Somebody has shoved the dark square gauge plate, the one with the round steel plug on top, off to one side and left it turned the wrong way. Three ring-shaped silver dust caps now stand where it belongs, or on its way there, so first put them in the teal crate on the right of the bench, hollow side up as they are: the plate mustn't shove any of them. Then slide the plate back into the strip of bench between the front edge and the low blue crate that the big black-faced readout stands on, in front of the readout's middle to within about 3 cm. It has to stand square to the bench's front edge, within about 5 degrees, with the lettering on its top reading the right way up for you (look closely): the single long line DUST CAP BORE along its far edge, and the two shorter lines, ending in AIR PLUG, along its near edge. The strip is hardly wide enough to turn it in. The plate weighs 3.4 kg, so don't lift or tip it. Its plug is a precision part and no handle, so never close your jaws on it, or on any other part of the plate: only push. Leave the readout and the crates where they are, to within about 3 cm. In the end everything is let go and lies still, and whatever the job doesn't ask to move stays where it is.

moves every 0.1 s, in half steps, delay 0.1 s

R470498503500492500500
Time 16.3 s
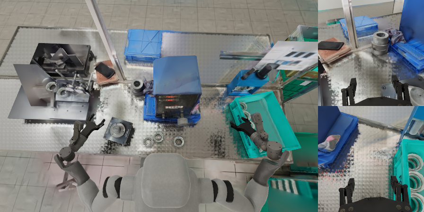C569 R617738320473560575594498535072e613738205 L405738326543524587590498456073e413751205

R440496508500484502500
R400492510502472504495
R378492510502466504495e525474506
R364490509502462504493e533466511
R366498503498460502500
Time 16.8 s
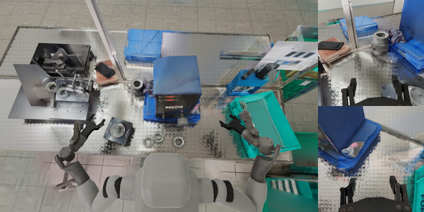C569 R592737323454557568583500556067e615736208 L405738326543524587590498456073e413751205

R363496499499460506495
R363490499501460508500
R363490495503462508495
R363492493503462506500e528476558
R362496487500462502495e531466569
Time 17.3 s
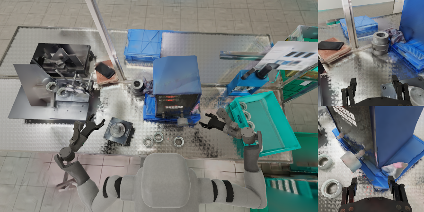C569 R557735322430553548559506580060e621732220 L405738326543524587590498456073e413751205

R366502485500462496500
R372504480501462492495
R379508478503462486500
R393520470502462480495
R398528464502460478500
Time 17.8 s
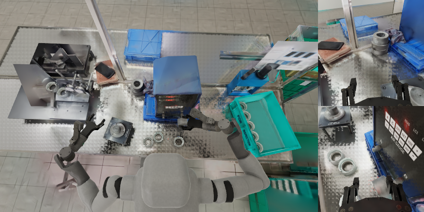C569 R527739316424561523531503595054e623727242 L405738326543524587590498456073e413751205

R411548452503460474495
R420562445503460472500
R436570438501460470495
R450572439501462470500e471474577
R465562447499468474495e474468567
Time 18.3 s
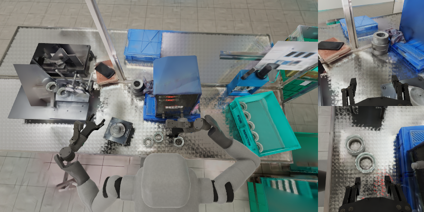C569 R509756302438579500497498600047e616725262 L405738326543524587590498456073e413751205

R476554458500472476500
R485538469500478482494
R492528477499484486500
R497514488499492492500
R498504496e501484510
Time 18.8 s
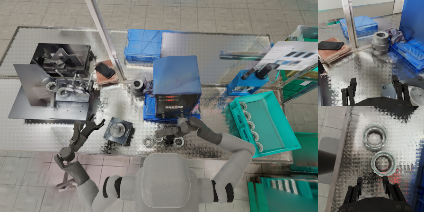C569 R505765295451587490480500598040e611721273 L405738326543524587590498456073e413751205

Re504486504
R502500504
hold
hold
hold
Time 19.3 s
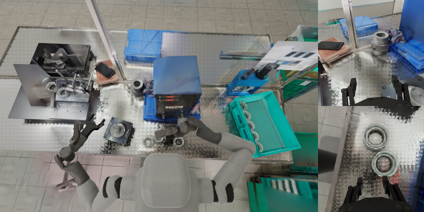C569 R505765295451587490480500598040e610720274 L405738326543524587590498456073e413751205

hold
R482510502
R462522502
R462542498
R469556495
R479562494
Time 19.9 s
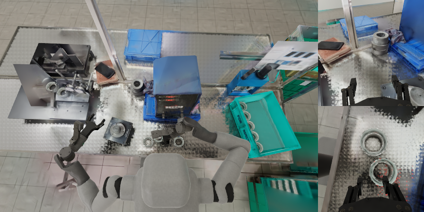C569 R499772296451587491480499598040e606723276 L405738326543524587590498456073e413751205

R485562493
R491552493
R493540493
R496520496500500502460
R498508496500500502460
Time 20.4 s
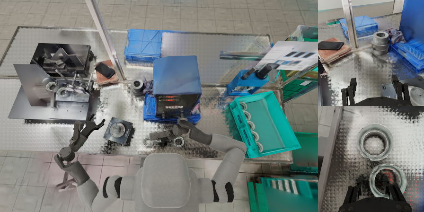C569 R497783295451587490480500598027e604728275 L405738326543524587590498456073e413751205

R500502498500500500473e502492504
R498500498500500500489e501492506
R500500500500500500489
R500500500500500500489
hold
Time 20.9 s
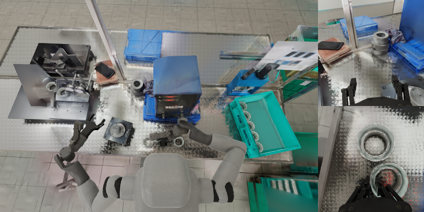C569 R497783295451587490480500598012e604728275 L405738326543524587590498456073e413751205

hold
hold
hold
R500472500
R502444500
R541426504496506500490
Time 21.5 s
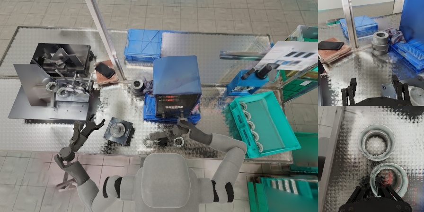C569 R497778294451587489480501598012e607725273 L405738326543524587590498456073e413751205

R583428506492514501490
R614442511490520497490
R623452508490522497490
R628460512492526497490
R630466510491528495490
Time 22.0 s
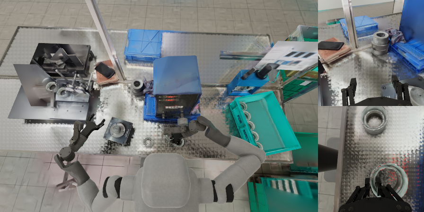C569 R524764295451586489497511599012e622713260 L405738326543524587590498456073e413751205

R630468512493530495490
R630468516495532494490
R629470524499534494490
R628470532501534494490
R629470542501536494490
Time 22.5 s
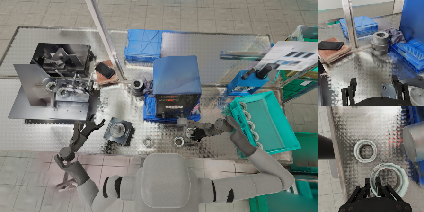C569 R556756300452588499524514596012e633697237 L405738326543524587590498456073e413751205

R627470546504538496490
R623470550506538495490
R624470552506536495490
R622468555508536497490
R622468557508536497490
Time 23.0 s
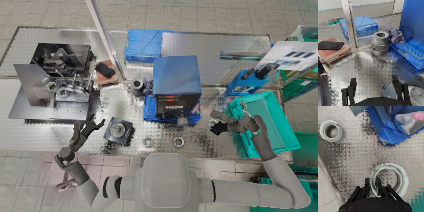C569 R586750312458589517554510584012e634687224 L405738326543524587590498456073e413751205

R624472558508536497490
R622472559508538497490
R622476559508538497490
R622478560510536499490
R621486563508536499490
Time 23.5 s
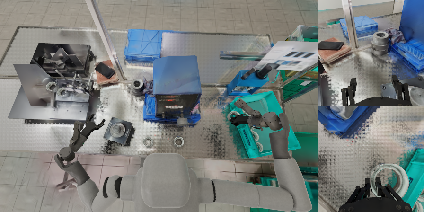C569 R617744326468588534578504563012e634687224 L405738326543524587590498456073e413751205

R623492562508538499490
R614508561506538499490
R616524561506538499490
R604544560504536502490
R602558556502536502490
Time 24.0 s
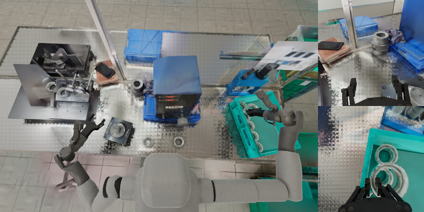C569 R647749341483587547594500534012e633695235 L405738326543524587590498456073e413751205

R592574553500534500490e484568568
R587582552500534500490e477572575
R567592544503530506490
R560590536502526502490
R539576526502518500490
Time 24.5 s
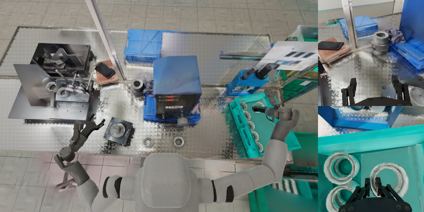C569 R668770352497587550600500507012e629708250 L405738326543524587590498456073e413751205

R520568518500512502490
R507550509
R500538504
R498518502
R500508500
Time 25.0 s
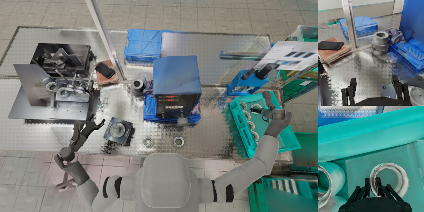C569 R671782354499587549600500502012e625713257 L405738326543524587590498456073e413751205

hold
hold
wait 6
R500500500500498500518
R500500500500498500518
R500502498500500500515
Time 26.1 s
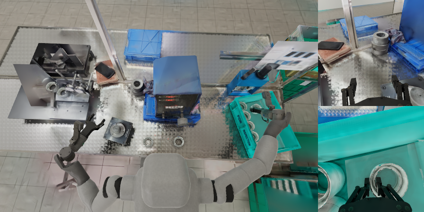C569 R671781355499586550600500502026e624713258 L405738326543524587590498456073e413751205

R498504496
R500504496
hold
hold
R498470500
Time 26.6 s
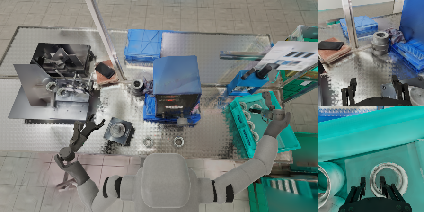C569 R671782354499587550600500502028e625712256 L405738326543524587590498456073e413751205

R498440500
R479406490502490502500
R456390478502482504500
R432392466501474506500
R416404462501470506500
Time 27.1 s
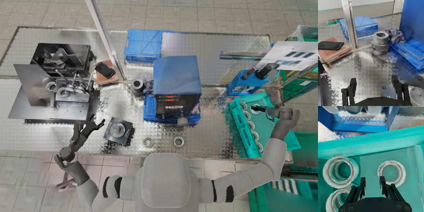C569 R662760350489586550599504513028e630705248 L405738326543524587590498456073e413751205

R401422457501468506500
R393434452498466504500
R383458449496464504500
R377474450498462504500
R374496448496462502500
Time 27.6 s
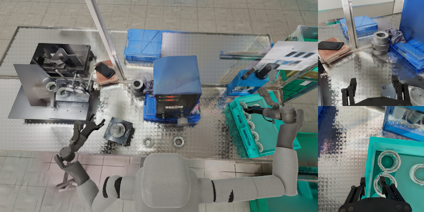C569 R633745339469585544590510543028e634695234 L405738326543524587590498456073e413751205

R374506446496462502500
R372516446496462504505
R376520446496462502505
R374522446498462502500
R372522448498464504500
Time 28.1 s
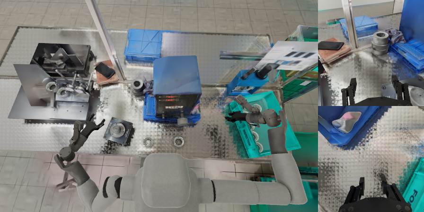C569 R601747327454584529570514570033e634690228 L405738326543524587590498456073e413751205

R374524446498464504500
R372524446501464506500
R370526446501464506500
R370526444501464506500
R368526446503464506500
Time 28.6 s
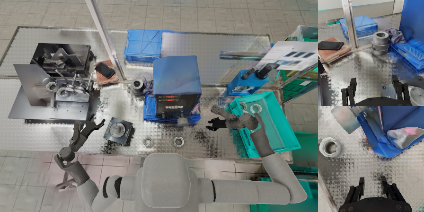C569 R569753314444582514545516588033e634693231 L405738326543524587590498456073e413751205

R370526446505466506500
R368524448505466508500
R368524448503466508500e479600552
R365522453505466508500e466612564
R359518455505468510500
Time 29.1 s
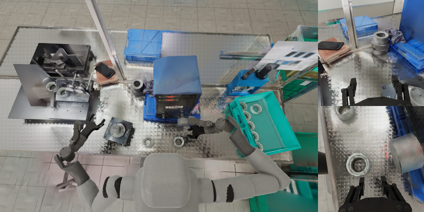C569 R537760303439579500516512598033e629709243 L405738326543524587590498456073e413751205

R361518457505468508505
R362514461507468507505
R368512463509470505500
R374512464511474505500
R392510468510478503500
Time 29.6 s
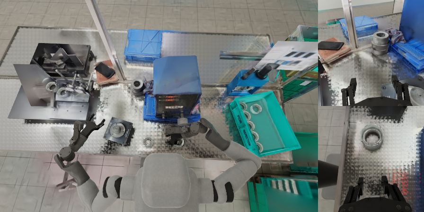C569 R504764294436577490490505599037e615727260 L405738326543524587590498456073e413751205

R409510471508480503500
R432506480506486501500
R448506485504490502500
R473502495504496502500
R490500497
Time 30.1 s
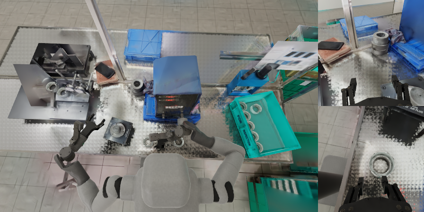C569 R489766289437576487479500598037e604733270 L405738326543524587590498456073e413751205

hold
hold
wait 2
R481506494
R461512488498500498500
R458534486
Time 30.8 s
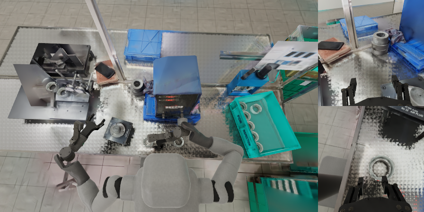C569 R485767288437576487480500598037e601735271 L405738326543524587590498456073e413751205

R467550491
R479560492
R483558492
R489548493
R493538495
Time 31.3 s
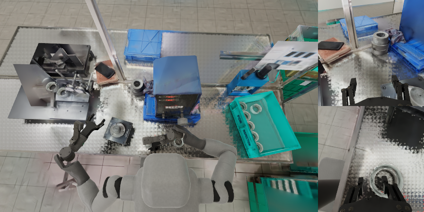C569 R479780286437577487479500598037e596740270 L405738326543524587590498456073e413751205

R496520498500500500463
R498508500500500500463
R500500500500500500475
R500500500498500500491
R500500500498500500491
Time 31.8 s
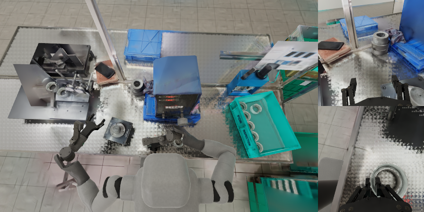C569 R478782286437577487479500598010e595741270 L405738326543524587590498456073e413751205

R500500500500500500491
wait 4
R502472500
R504444500
R545426512496504500491
R588428522494508499491
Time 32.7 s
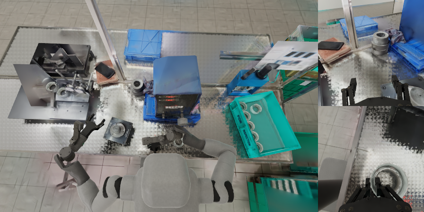C569 R482774285437576484480504598010e599737269 L405738326543524587590498456073e413751205

R618444535494514497491
R624454532494514497491
R629464530493516495491
R631468527493518495491
R633470525493520495491
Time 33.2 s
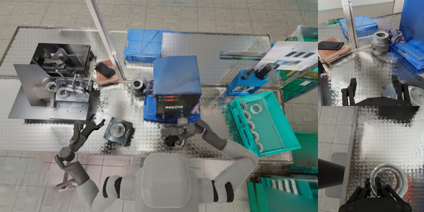C569 R513763292438577486493512599010e619723257 L405738326543524587590498456073e413751205

R633472525495522492491
R633472525497522492491
R633472525497522492491
R635474527497526492491
R635472529499528492491e523394421
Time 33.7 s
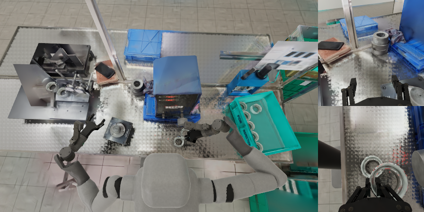C569 R546756297440580494512516598010e632703238 L405738326543524587590498456073e413751205

R636474535501528492491
R636472539503530492491
R634470539503532494491
R634472539505532493491
R634474539506532495491
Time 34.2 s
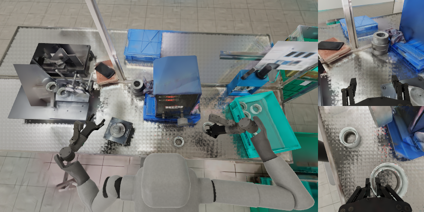C569 R579749306445583511538513592010e633682223 L405738326543524587590498456073e413751205

R632472539508532497491e485444473
R632474539508534497491e486452481
R636480539508534495491
R634482539510534497491
R634484539510534499491
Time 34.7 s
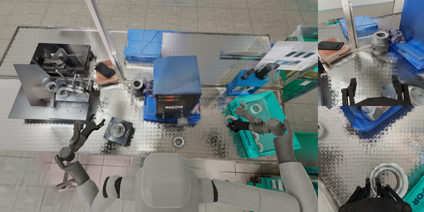C569 R612744316453582531563506578010e631673218 L405738326543524587590498456073e413751205

R636490539510536499491
R634496539510536499491
R630514538508536499491
R628530538508534501491
R620550535506534501491
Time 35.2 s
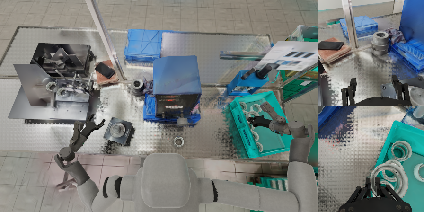C569 R645746325466580550583501555010e632679222 L405738326543524587590498456073e413751205

R618560535504534502491
R610570532504534502491
R606576532506534503491
R591582525504530502491
R577578527506528503491
